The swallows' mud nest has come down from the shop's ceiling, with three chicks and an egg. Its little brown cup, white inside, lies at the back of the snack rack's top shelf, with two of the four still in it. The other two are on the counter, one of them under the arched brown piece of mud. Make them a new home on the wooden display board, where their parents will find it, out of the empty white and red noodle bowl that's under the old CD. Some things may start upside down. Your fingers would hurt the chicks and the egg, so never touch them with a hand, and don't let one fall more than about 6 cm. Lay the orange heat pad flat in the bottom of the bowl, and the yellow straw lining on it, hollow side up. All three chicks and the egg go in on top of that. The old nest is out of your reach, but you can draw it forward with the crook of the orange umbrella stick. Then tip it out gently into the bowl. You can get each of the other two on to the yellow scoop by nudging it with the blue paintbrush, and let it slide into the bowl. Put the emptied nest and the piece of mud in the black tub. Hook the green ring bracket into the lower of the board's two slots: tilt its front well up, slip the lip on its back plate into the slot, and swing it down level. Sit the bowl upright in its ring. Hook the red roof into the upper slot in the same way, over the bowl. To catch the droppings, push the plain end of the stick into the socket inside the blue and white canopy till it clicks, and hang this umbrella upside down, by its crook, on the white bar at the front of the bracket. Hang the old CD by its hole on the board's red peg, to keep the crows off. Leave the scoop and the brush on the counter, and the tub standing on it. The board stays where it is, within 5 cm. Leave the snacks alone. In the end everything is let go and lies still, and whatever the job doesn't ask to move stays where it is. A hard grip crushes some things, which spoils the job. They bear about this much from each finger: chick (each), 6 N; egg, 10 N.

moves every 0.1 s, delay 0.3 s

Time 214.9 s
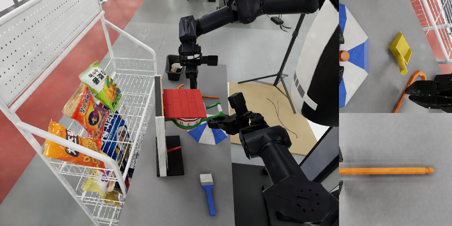C546 R534688472516599498485500401025e582585489 L544676414451558566580500560034e580608290

R500502500500500499475 L500501501500499500467
R501501501501500499483 L502501500500500500475
R502502501501499499493 L501501500500500500487
R502502500500500500493 L501502499500500500487
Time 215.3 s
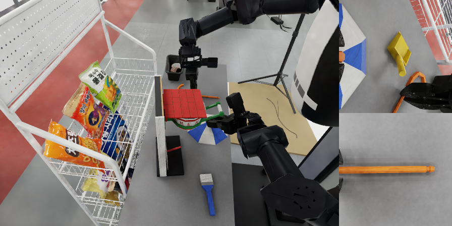C546 R534690471516599497484499401008e582585488 L543677415450557566580500560015e579608291

R501502500500500500493 L502502499500500500487
R501502500 L502501499
L501501500
hold
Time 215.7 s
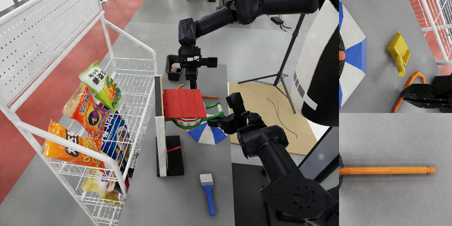C546 R534690472517599497485499401008e581585488 L543676415450557566580500560015e579608291

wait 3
R501501500
R501501500
R501502500 L501490500
R501502500 L501478500
R501490500 L502468502504503507490
R501479500 L501464504508505515490
